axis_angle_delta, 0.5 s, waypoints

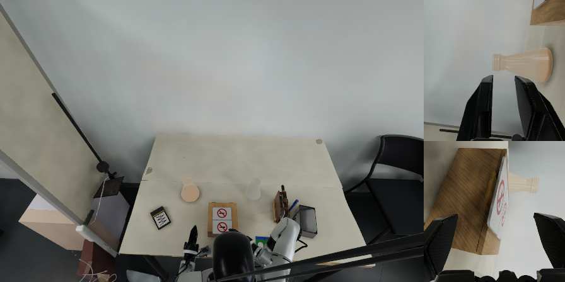R 216 -30 88, 64 72 -27, 16 21 96, 74. L 235 138 117, 98 -16 9, 9 -1 -100, 21. Camera -116 59 1077, 68 0 -73, -1 -100 -1

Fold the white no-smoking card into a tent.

right position: 0.5 0.9 0.0; rotation: -0.16 0.67 -0.72 20.3; gripper: 6.0
left position: -0.1 0.0 0.0; rotation: -0.09 -0.95 0.31 0.2; gripper: 2.0
